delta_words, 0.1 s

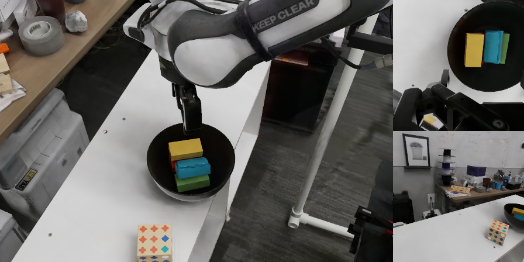R -22 633 524, 0 100 1, 25 1 -97, 89. Camera 790, 0 79 61, 100 0 0

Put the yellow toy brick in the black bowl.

R right 1 up 3 near 1 tipaway 0 open 1
